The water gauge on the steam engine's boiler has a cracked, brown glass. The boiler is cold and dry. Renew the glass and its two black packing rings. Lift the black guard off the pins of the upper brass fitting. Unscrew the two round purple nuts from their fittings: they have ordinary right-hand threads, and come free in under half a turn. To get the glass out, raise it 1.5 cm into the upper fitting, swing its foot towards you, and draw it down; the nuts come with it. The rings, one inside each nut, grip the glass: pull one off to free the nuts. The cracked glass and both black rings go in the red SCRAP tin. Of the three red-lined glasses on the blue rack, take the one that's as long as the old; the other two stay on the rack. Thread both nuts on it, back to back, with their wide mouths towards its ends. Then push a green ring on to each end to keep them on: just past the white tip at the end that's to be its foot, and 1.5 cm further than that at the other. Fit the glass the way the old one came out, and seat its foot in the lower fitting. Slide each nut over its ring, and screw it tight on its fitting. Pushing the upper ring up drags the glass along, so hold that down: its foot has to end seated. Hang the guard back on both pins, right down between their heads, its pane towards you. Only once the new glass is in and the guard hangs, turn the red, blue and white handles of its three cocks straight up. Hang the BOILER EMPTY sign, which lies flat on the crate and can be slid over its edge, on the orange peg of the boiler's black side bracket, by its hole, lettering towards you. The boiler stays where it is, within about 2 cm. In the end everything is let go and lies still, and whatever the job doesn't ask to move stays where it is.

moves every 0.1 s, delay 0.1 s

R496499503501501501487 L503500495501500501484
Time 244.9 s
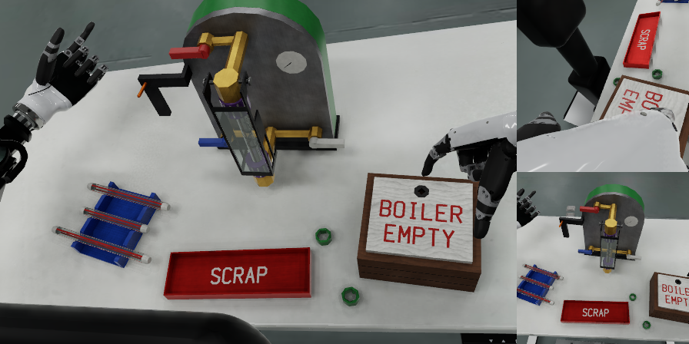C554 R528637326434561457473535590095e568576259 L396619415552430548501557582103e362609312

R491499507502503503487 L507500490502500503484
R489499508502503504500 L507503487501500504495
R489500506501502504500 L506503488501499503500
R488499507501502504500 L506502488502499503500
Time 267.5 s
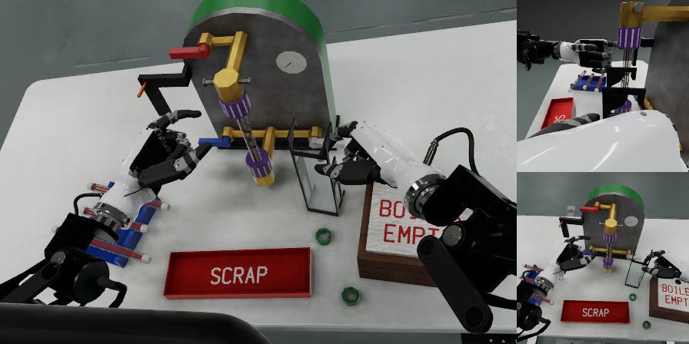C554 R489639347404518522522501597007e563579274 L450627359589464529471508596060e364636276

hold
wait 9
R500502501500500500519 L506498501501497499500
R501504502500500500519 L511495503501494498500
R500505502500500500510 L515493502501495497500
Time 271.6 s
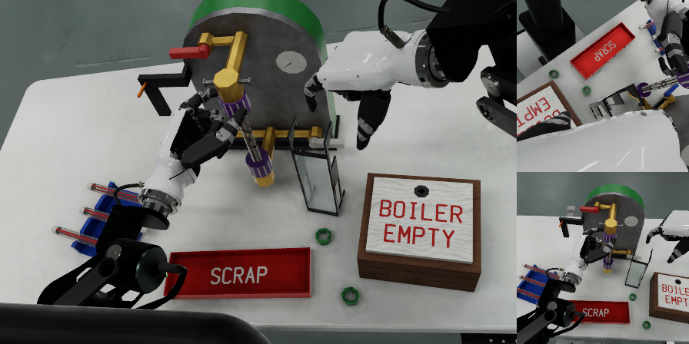C554 R496622350457588479429482568067e560563276 L464621364582460540459507591036e384640278

R485497504507486487500
R484497505507487488500
R485500504507487488500
R486501504506487489500
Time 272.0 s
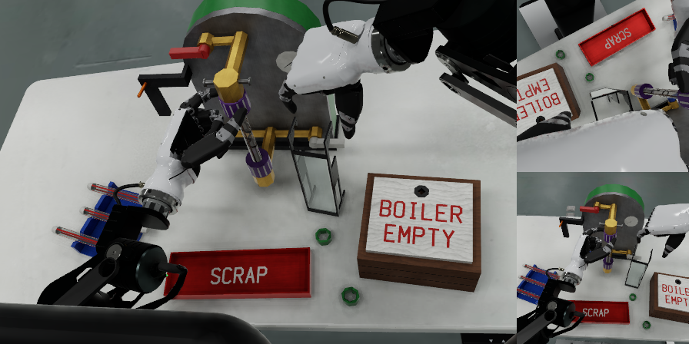C554 R491622352478596482415491552067e556560282 L464621364582460540459507591036e384640278

R490501502504492493500
R492503502504493493500
R494506501504491492500
R493505500504491493500
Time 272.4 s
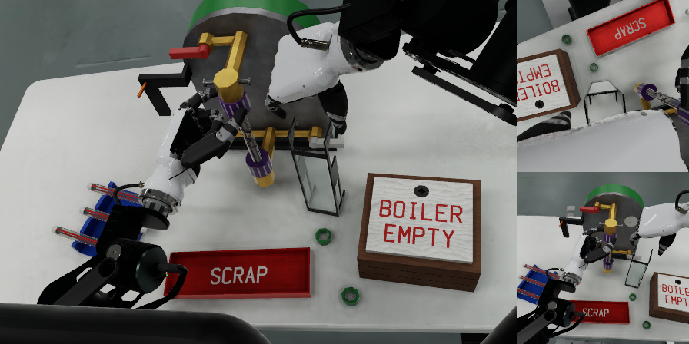C554 R489624353492599486409498541067e553558286 L464621364582460540459507591036e384640278

R496506500503495496500
R497506499
R498506499e496496502
R499506499e496495502
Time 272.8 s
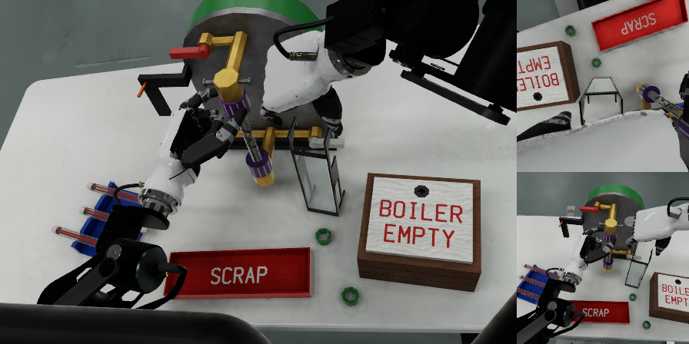C554 R488627352496599488407501538067e551558287 L464621364582460540459507591036e384640278

R497502500
R497503500
R498504499
R499505499
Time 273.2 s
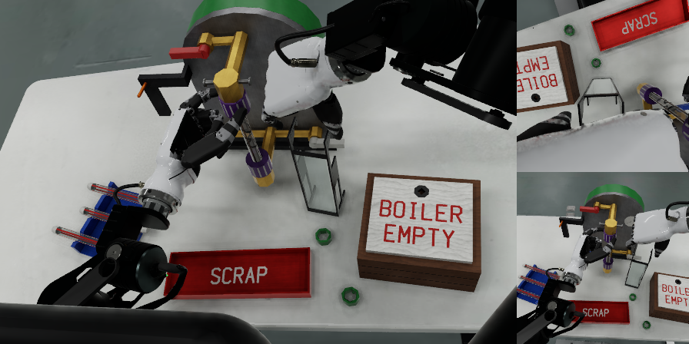C554 R488627353496599489407500537067e551557287 L464621364582460540459507591036e384640278

R499505499
R499505499
R499505498
R499505498
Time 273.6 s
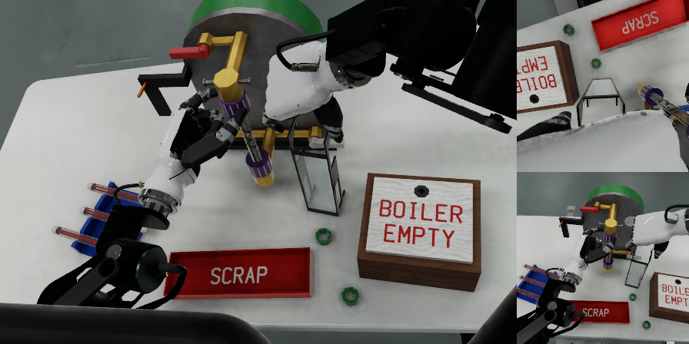C554 R488629352496599489407500537067e551557288 L464621364582460540459507591036e384640278

R499504499e496496502
R499504499e495495502
R496501501
R497502500
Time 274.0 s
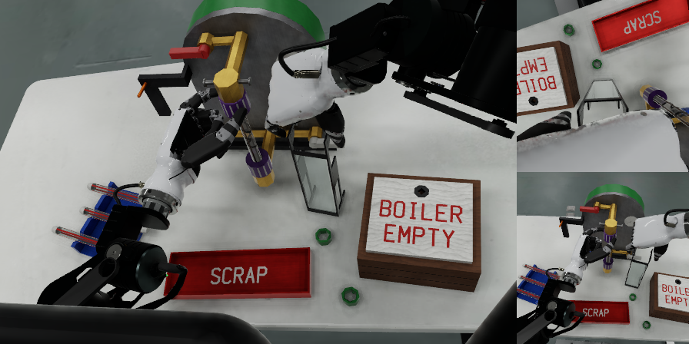C554 R488631352496599488407501537067e550557288 L464621364582460540459507591036e384640278

R498503499
R499502499
hold
R499501500499500500467
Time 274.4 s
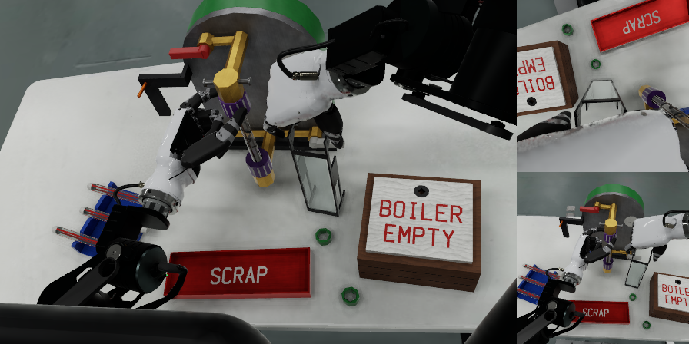C554 R488631352496599488407500537067e550557288 L464621364582460540459507591036e384640278

R499501500499500500467
R500501500500500500487
R500501499500500500489
R500500499500500500489
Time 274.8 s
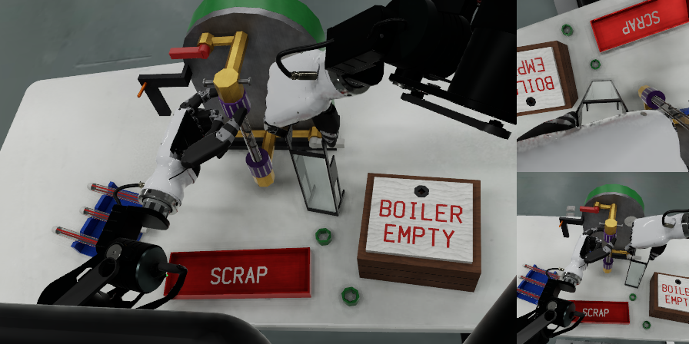C554 R487631352496599488407500537052e550557288 L464621364582460540459507591036e384640278

R501500500500500500489
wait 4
R501496500500503500490
R501492501500505500490
R500489502500509500490
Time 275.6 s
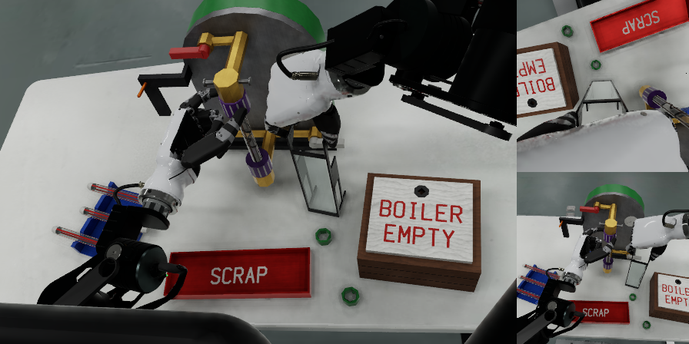C554 R488631352496599487409501540052e550556288 L464621364582460540459507591036e384640278

R500487505501512501490
R501489506501513501490
R503490507501513501490
R501493504501507500490
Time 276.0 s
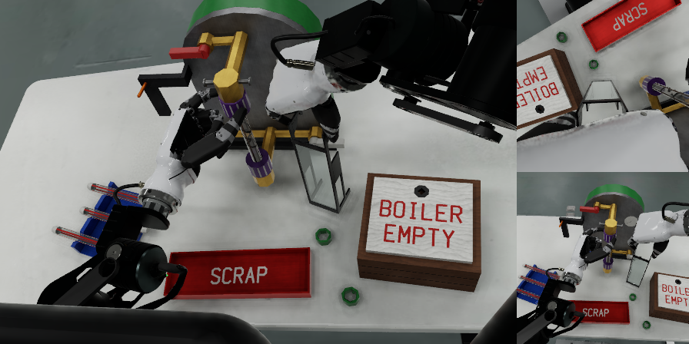C554 R489628354493599488418501557052e551555286 L464621364582460540459507591036e384640278

R499495502
R498496501
R498497501
R498497501
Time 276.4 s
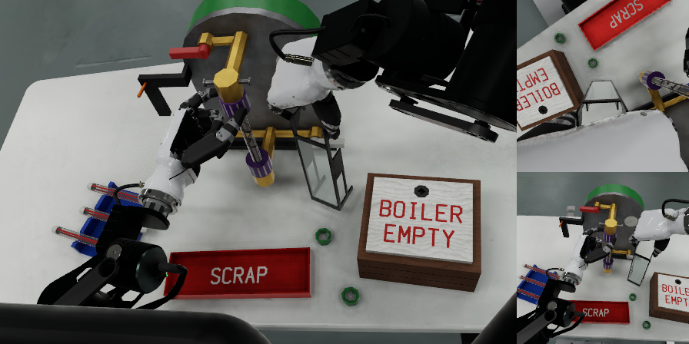C554 R489627354493599489419501558052e551554286 L464621364582460540459507591036e384640278

R498497501
R498498501
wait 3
R504499504500503500490
R509498507500507500490
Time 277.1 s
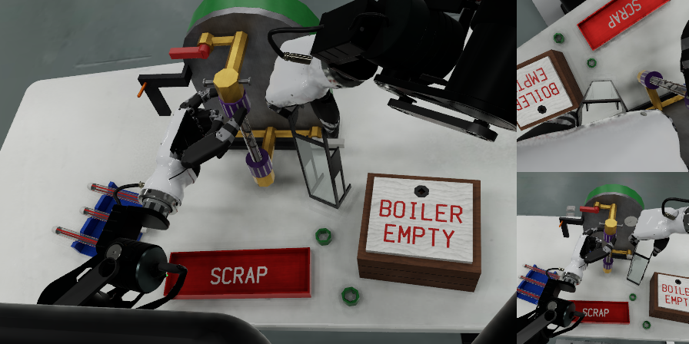C554 R490626354493599489420501560052e551554286 L464621364582460540459507591036e384640278

R512497509501509500490
R508498506501505500490
R508499506500505500490
R510498508500507500490
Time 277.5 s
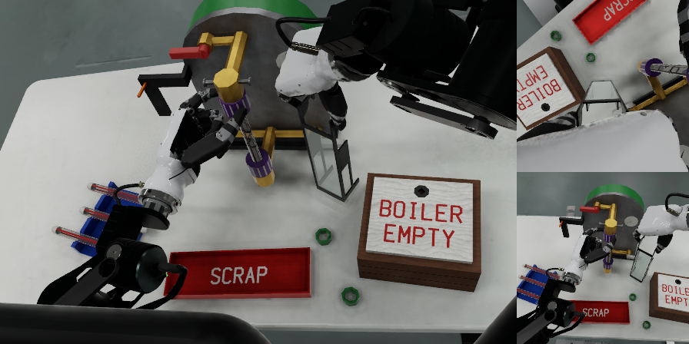C554 R493626357492599490426500567052e551554285 L464621364582460540459507591036e384640278

R512498510501508500490
R508498506501505500490
R509498506500506500490
R511498507500508500490
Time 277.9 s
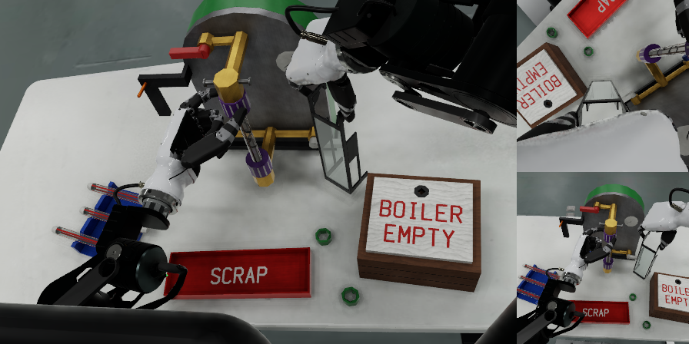C554 R497625360491599491432500574052e551554285 L464621364582460540459507591036e384640278

R512498510501508500490
R508498506500505500490
R509499506
R511500508500500500490
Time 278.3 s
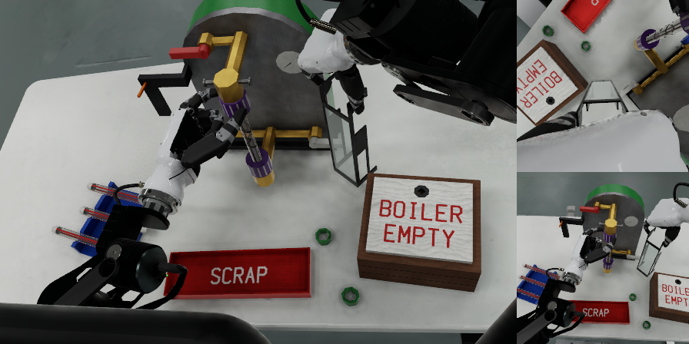C554 R500624363490599492438500578052e551554285 L464621364582460540459507591036e384640278

R513500509
R513501508500499500490
R512501507
R512502508
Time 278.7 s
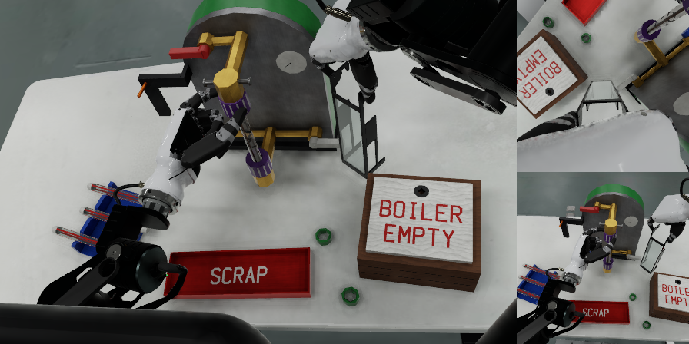C554 R505624366490599493437500577052e551555285 L464621364582460540459507591036e384640278

R513502508500499500490
R513502509
R513502509
R510502507
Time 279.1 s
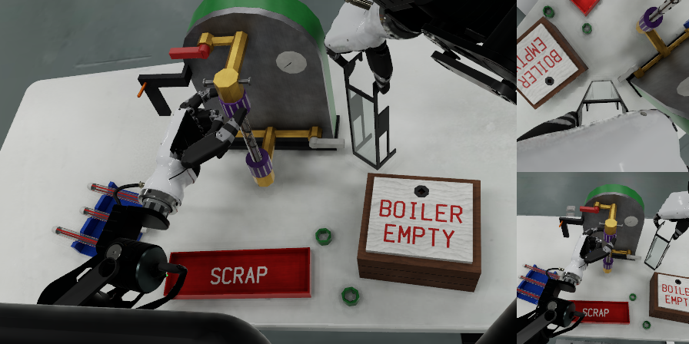C554 R509623369490599493436499577052e551555286 L464621364582460540459507591036e384640278

R510502507500499499490
R511503508
R512503509500499500490
R512503509
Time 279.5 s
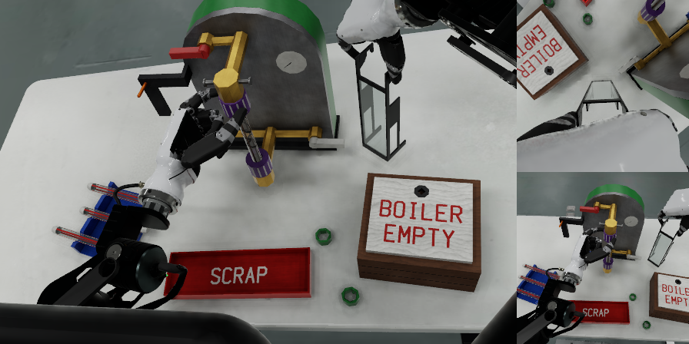C554 R514624373490599493435499576052e551556287 L464621364582460540459507591036e384640278

R510503507499499499490
R510504507
R510504508
R511505508500499500490
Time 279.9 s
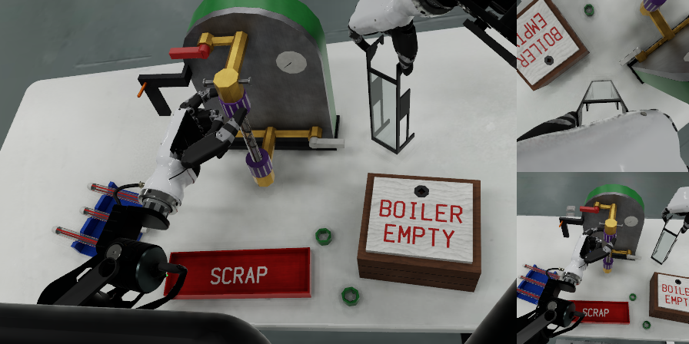C554 R518624376491599492434500575052e550558289 L464621364582460540459507591036e384640278

R510505507
R509505507
R507504505
R505505504500499499490
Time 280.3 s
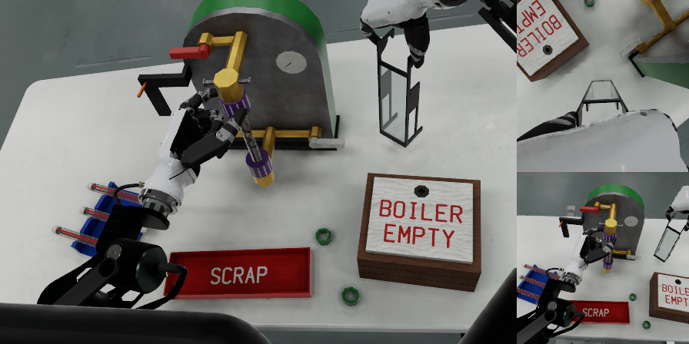C554 R521625379490599493433499575052e549560291 L464621364582460540459507591036e384640278

R505507503
R505508503
R505507503499499500490
R505506502
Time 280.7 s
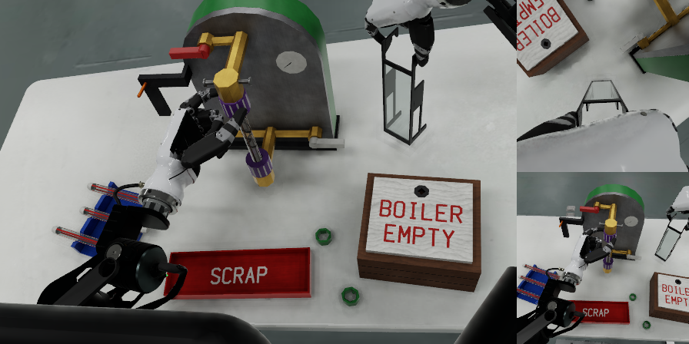C554 R523626380490599493432499574052e548561292 L464621364582460540459507591036e384640278

R504506502
R504505502
R503505502
R503505502
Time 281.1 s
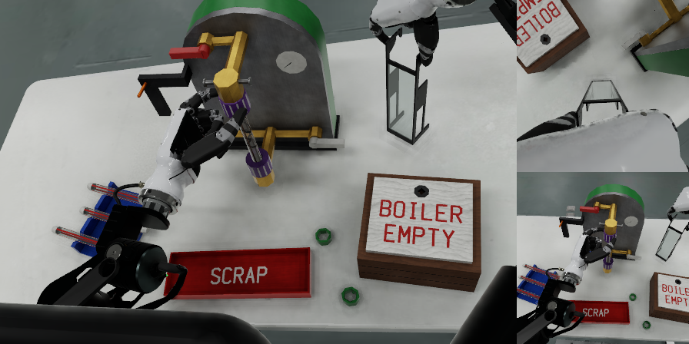C554 R524627381490599493432499574052e547562293 L464621364582460540459507591036e384640278

R503505501
R503505501500499499490
R503505501
R502505500e495498503
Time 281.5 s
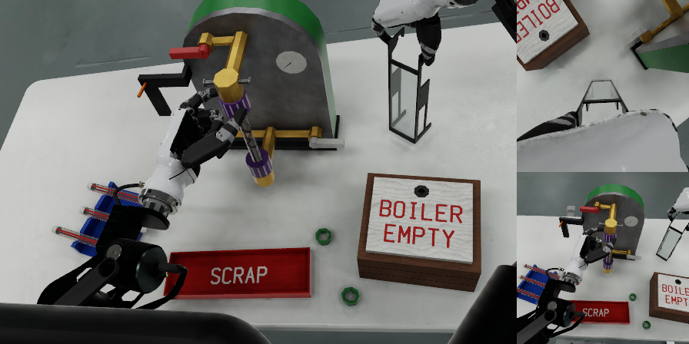C554 R525628382491599493432499573052e547563294 L464621364582460540459507591036e384640278

R501506500e496498503
R498501502
R499502501
R500504500
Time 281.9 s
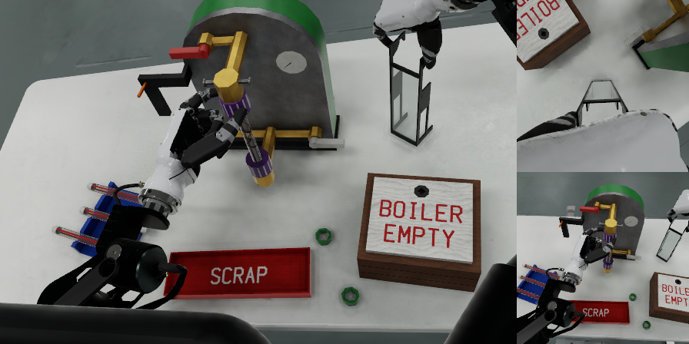C554 R525630382491599493432499573052e546563294 L464621364582460540459507591036e384640278

R500506500
R500505499
R501503499
hold
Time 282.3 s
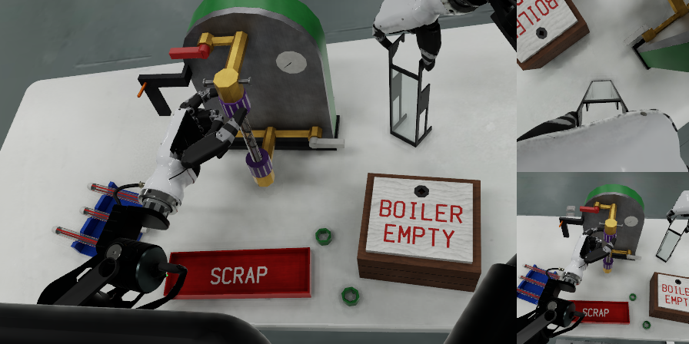C554 R525631382491599493432499573052e546563295 L464621364582460540459507591036e384640278

hold
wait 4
R501501500499500500528
R501501500499500500528
R499501500500500500515
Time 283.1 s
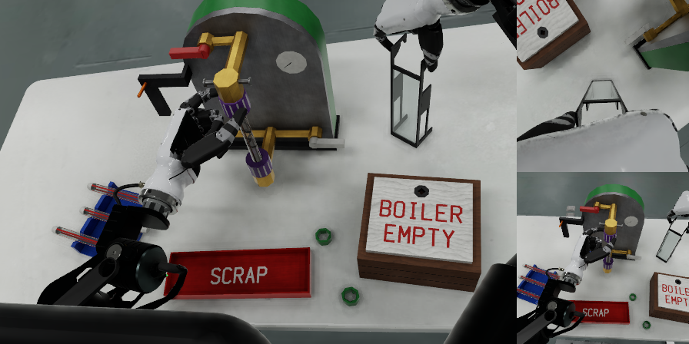C554 R525631382491599492432500573069e546563295 L464621364582460540459507591036e384640278

hold
hold
hold
hold
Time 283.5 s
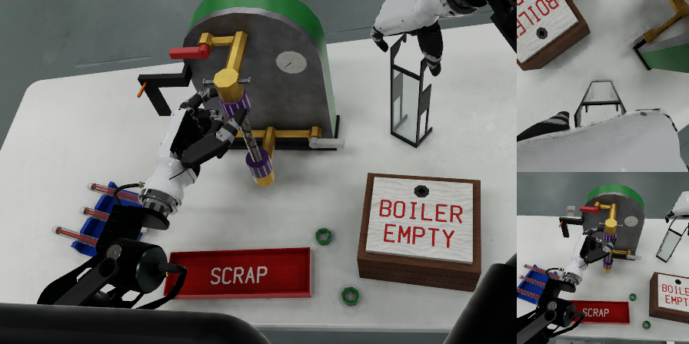C554 R525632382491599492432500573070e546563294 L464621364582460540459507591036e384640278

R499485499
R498471497
R496475494500503503500
R495488490499505505500
R497496486498506506500
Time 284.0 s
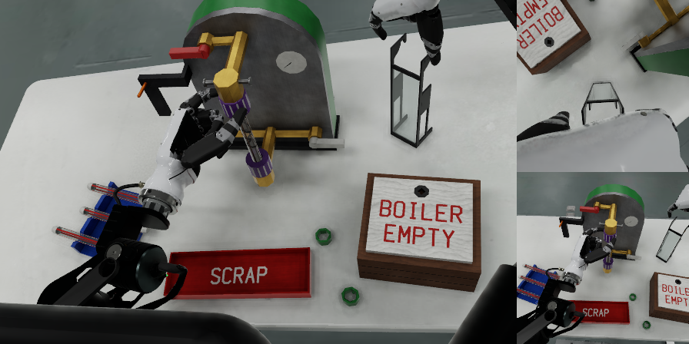C554 R524625379488599491434499575070e548559291 L464621364582460540459507591036e384640278

R496495486499507506500
R498496491500505504500
R496498492499504504496
R493500490498506505500
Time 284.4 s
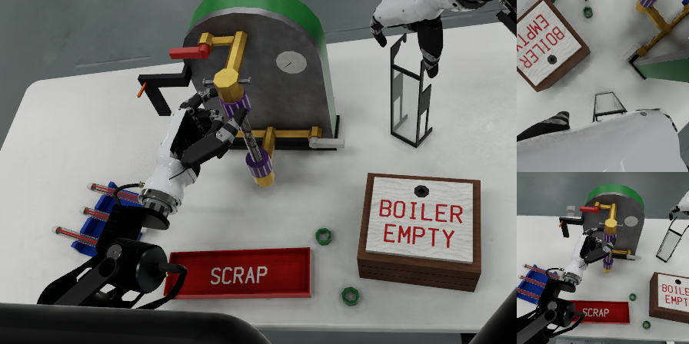C554 R522624375480598490441496581070e552558287 L464621364582460540459507591036e384640278

R492500488498506506500
R492500488499506506500
R496500492499504504500
R494502492499504504500
